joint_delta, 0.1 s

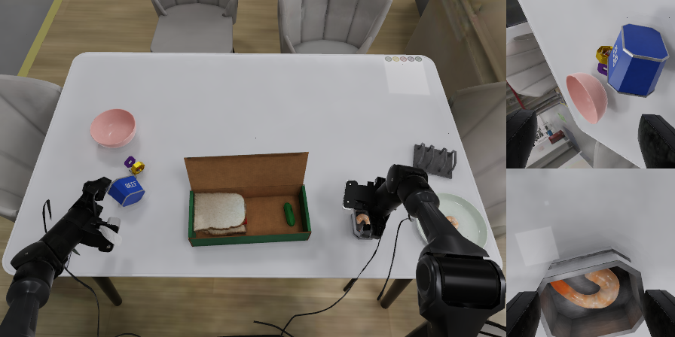R joints -5 100 -64 7 56 -85, 325 -304 55, 3 8 -100, 97 -26 1, 68. L joints 26 76 -31 85 -31 46, 341 336 158, 84 -15 -52, -41 44 -80, 67. Camera -3 -5 896, 49 -1 -87, -1 -100 1

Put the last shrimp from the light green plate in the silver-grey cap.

R487481456496563519501 L500500500500500500501
